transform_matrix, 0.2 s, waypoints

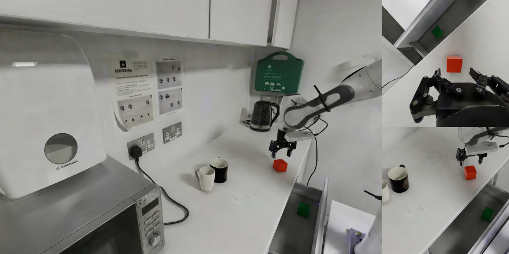R 420 -193 73, 0 1 -100, 61 79 0, 87. Camera 238 785 585, 60 -72 -35, -77 -63 -1
matrix: -0.791 0.612 -0.002 0.420 0.612 0.791 0.006 -0.193 0.005 0.003 -1.000 0.073; gripper: 0.087

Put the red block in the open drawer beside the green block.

matrix: -0.793 0.610 -0.004 0.419 0.610 0.793 0.000 -0.193 0.003 -0.002 -1.000 0.071
